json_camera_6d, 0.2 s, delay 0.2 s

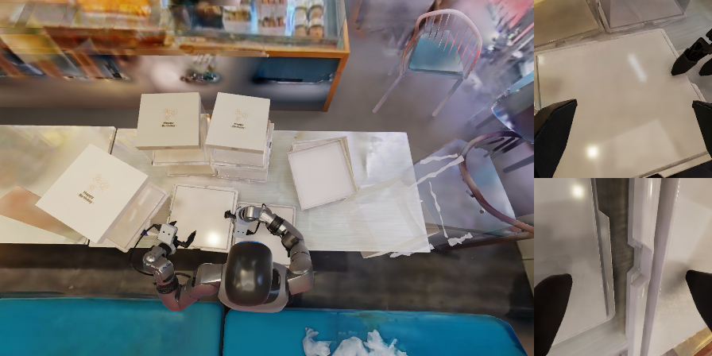R -138 172 1106, -46 27 85, -88 -25 -40, 82. L -305 184 942, 35 -50 79, 91 37 -18, 82. Camera 1150, 1 -35 -94
{"right": {"position": [-0.138, 0.172, 1.106], "rotation": [-0.102, 0.931, -0.352, -0.883, -0.247, -0.399], "gripper": 0.082}, "left": {"position": [-0.305, 0.184, 0.942], "rotation": [0.200, -0.785, -0.587, 0.914, 0.365, -0.176], "gripper": 0.082}}

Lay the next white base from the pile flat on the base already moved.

{"right": {"position": [-0.112, 0.177, 1.104], "rotation": [-0.078, 0.938, -0.339, -0.891, -0.219, -0.398], "gripper": 0.082}, "left": {"position": [-0.305, 0.184, 0.942], "rotation": [0.201, -0.785, -0.587, 0.914, 0.365, -0.175], "gripper": 0.082}}
